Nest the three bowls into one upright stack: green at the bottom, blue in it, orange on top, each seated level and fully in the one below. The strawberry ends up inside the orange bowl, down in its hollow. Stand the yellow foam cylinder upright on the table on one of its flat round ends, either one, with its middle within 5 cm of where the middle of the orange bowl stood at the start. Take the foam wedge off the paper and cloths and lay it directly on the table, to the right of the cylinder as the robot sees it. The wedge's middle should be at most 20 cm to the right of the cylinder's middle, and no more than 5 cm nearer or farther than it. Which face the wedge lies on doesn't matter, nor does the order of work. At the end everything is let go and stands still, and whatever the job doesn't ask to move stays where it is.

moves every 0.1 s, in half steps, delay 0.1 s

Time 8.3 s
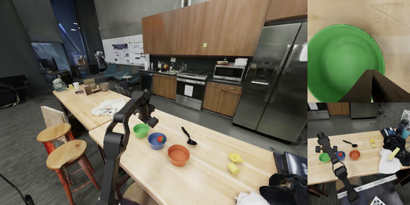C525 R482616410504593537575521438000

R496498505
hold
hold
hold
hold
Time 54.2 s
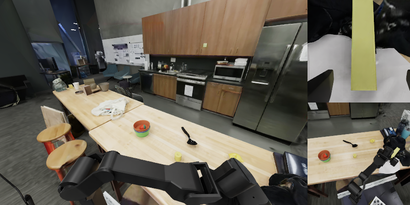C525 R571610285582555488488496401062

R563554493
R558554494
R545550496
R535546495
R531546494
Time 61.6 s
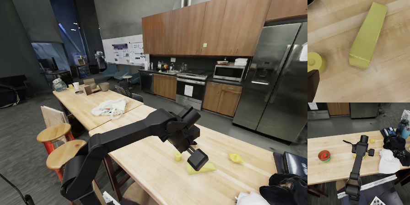C525 R535605337546585526548501412086

hold
hold
hold
hold
hold
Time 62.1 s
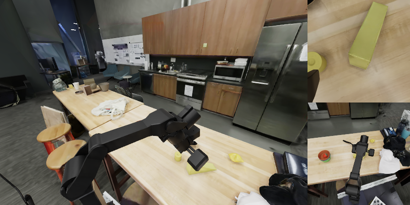C525 R535605337546585526548501412086

hold
hold
hold
hold
hold
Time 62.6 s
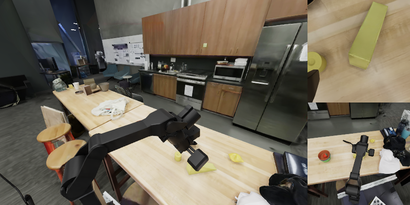C525 R535605337546585526548501412086

hold
hold
hold
hold
hold
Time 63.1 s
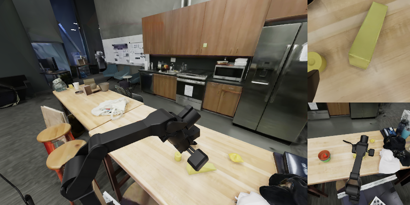C525 R535605337546585526548501412086

done
